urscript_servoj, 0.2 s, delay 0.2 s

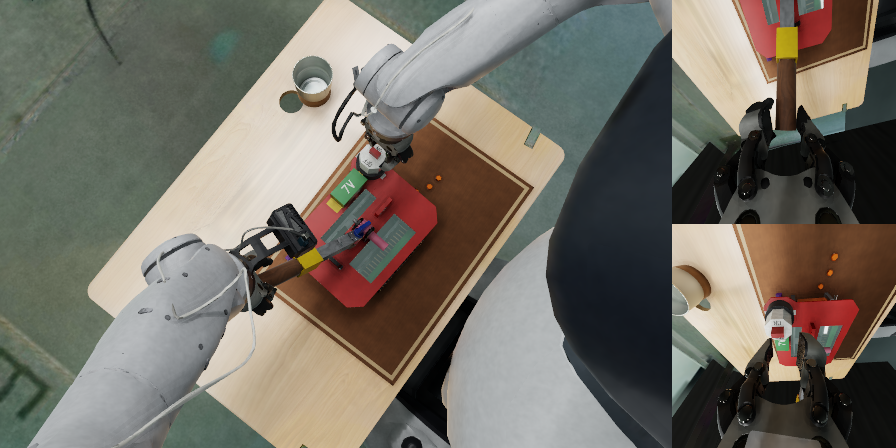R joints -11 -46 -19 -100 148 15 -60, 336 -181 164, 0 1 -100, -99 12 0, 33. L joints -30 -74 61 -99 20 -26 -12, 350 121 250, -8 -19 -98, -96 29 2, 28. Camera 224 105 1109, 10 -14 -98, -80 -60 0
servoj([-0.1881, -0.8024, -0.3323, -1.7366, 2.5861, 0.2676, -1.0544]) # right
rq_move(185) # right
servoj([-0.5240, -1.2848, 1.0687, -1.7321, 0.3526, -0.4515, -0.2079]) # left
rq_move(196) # left

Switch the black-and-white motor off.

rq_move(182) # right
servoj([-0.5262, -1.2922, 1.0610, -1.7576, 0.3745, -0.4172, -0.2097]) # left
rq_move(209) # left
